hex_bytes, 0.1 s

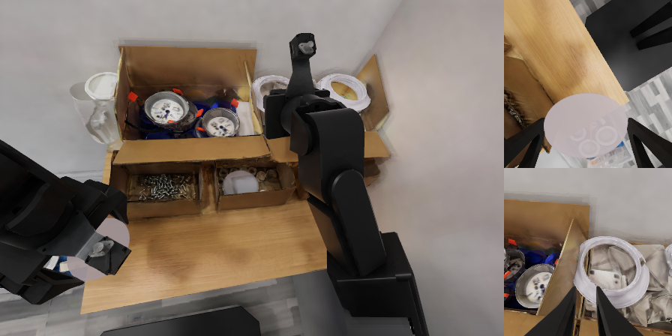R 85 291 313, -22 51 83, 96 -2 26, 20. L -162 348 59, 21 97 -10, -40 -1 -92, 83. Camera 503, 12 86 50, 99 -14 0

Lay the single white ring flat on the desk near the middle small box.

8188078158037EA806CB3800800800800800800358
